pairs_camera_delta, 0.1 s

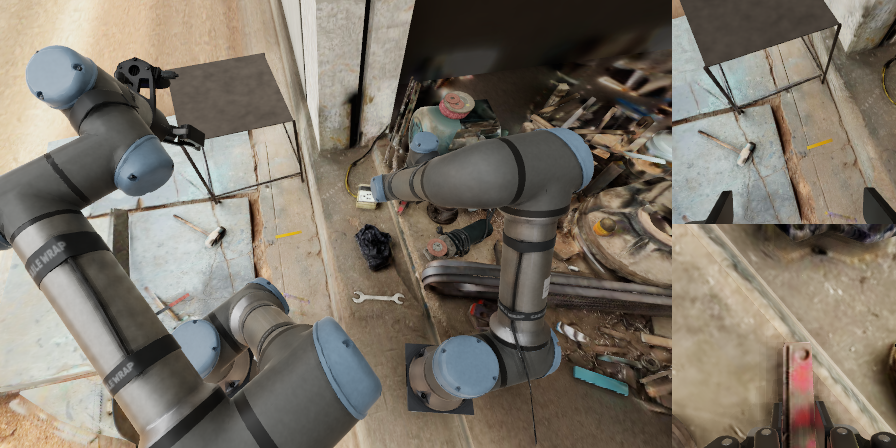R 251 -79 1264, -2 50 87, -87 -43 23, 26. L -332 -166 735, 2 5 100, 100 5 -2, 87. Camera 1073, 2 -50 -87

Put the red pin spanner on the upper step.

R: position x=-6 y=-1 z=-23 rotation rx=+0.1 ry=-0.1 rz=+0.0 grip=-26
